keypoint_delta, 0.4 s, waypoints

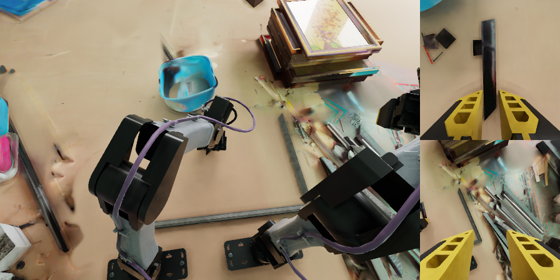R 402 405 269, 12 89 43, 96 1 -29, 45. L 0 672 368, 2 92 38, 100 1 -6, 20. Camera 687, 0 87 49, 100 0 0

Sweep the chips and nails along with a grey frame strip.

R500500500503499498495499502 L465495492484505488524506487
